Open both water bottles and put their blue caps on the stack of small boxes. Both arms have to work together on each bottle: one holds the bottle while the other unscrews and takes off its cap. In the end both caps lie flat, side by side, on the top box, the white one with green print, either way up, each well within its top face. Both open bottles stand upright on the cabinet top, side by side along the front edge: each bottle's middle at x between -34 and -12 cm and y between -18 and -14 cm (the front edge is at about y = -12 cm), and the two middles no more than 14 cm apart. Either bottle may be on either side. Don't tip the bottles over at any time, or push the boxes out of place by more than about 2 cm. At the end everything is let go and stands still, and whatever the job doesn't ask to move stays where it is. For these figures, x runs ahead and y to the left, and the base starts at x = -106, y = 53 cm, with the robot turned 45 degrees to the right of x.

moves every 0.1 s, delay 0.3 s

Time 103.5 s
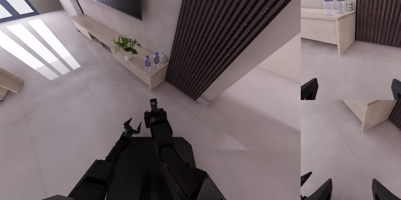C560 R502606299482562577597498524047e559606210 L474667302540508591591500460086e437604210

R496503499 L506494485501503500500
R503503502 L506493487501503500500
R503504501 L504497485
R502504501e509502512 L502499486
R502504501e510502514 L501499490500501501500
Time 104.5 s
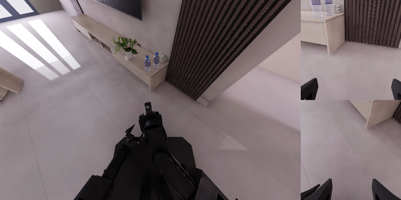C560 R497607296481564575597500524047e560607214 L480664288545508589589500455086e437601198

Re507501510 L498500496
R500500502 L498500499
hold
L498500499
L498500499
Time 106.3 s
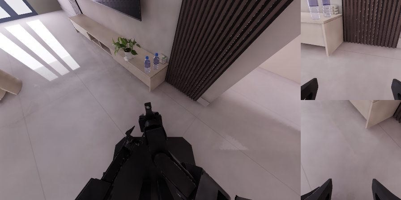C560 R494613297482564575597500524047e558613217 L478669287547508588588500453086e433606198

B519507495
B519507495
B519507496
B518507496
B518508496
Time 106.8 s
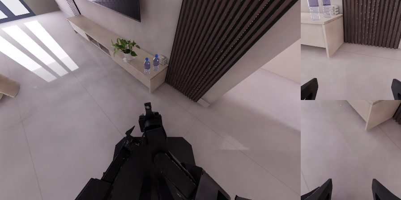C560 R493611291482564575597500523047e557610211 L477666281547508588588500453086e431603193

B518508496
B519508496
B519507496
B519507496
B519507495
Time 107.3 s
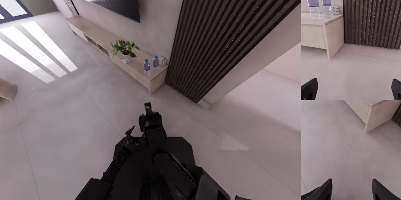C560 R496611291482564575597500523047e559611211 L479667281547508588588500453086e433604193

B519507495
B519508496
B519508496
B519508496
B519508496
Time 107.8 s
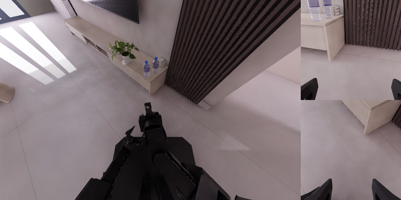C560 R497612292482564574597500524047e561611212 L481667282546508588588500453086e436604193

B519507496
B518507495
B518507495
B518507495
B518508496
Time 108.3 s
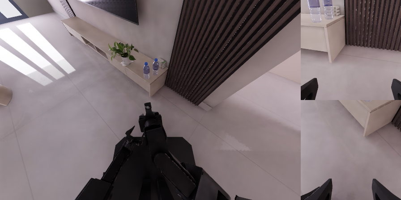C560 R497615291482564575597500523047e560614211 L480670282547508588588500453086e435607193

B519508496
B519508496
B519507496
B519507496
B519507496
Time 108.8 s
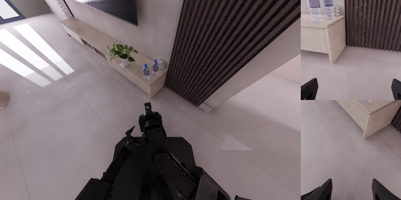C560 R498612291482564574597500524047e562611212 L482667281547508588588500453086e437604193

B519507495
B519508495
B519508496
B519508496
B519508496
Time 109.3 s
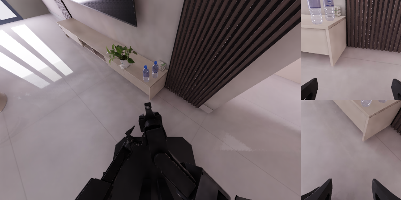C559 R495611296480564574597500526047e560610218 L479666286545508589589500455086e436603196

B518507496
B518507496
B518507496
B519507496
B519508495
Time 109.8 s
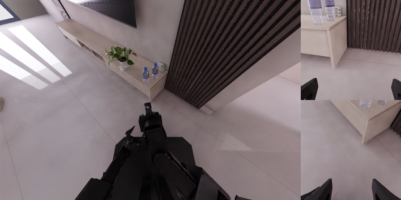C560 R494610297482564575597500523047e556610217 L477666287547508588588500452086e431603199

B519508495
B519508495
B519508496
B519507496
B519507496
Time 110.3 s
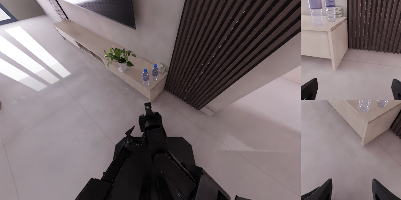C560 R497609294482564575597500523047e560609214 L480665284547508588588500452086e435602196

B518507496
B518507496
B518508496
B519508495
B519508495
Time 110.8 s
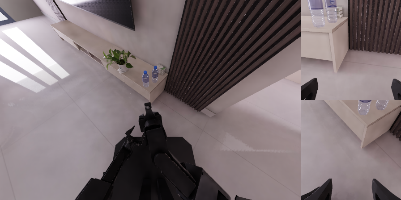C559 R496611295482564574597500524047e560610216 L480666286547508588588500453086e435604197

B519508496
B519507496
B519507496
B519507496
B519507496
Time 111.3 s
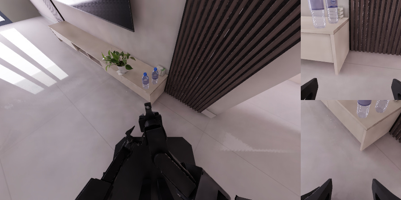C560 R496611295481564574597500524047e560610215 L480667285546508588589500453086e435604196

B518508495
B518508495
B518508496
B519508496
B519507496
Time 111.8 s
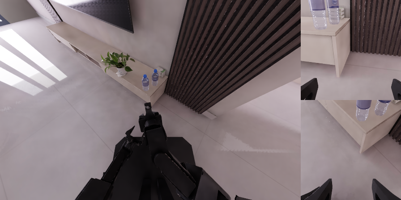C561 R499609296481564574597500524047e563608217 L482664286546508588589500454086e438601197

B519507496
B519507495
B519507495
B519508496
B519508496
